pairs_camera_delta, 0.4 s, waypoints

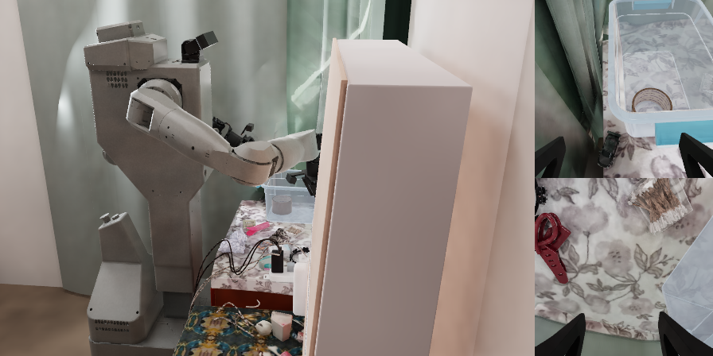R 178 66 1862, 8 91 41, -27 -38 89, 55. L -46 -97 2152, 83 56 3, -20 34 -92, 89. Camera 873, 0 -94 -34

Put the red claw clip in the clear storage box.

R: position x=+48 y=+139 z=-54 rotation rx=-1.4 ry=+4.9 rz=-5.8 grip=+1 | L: position x=+0 y=+0 z=+0 rotation rx=+0.0 ry=+0.0 rz=-0.1 grip=-1
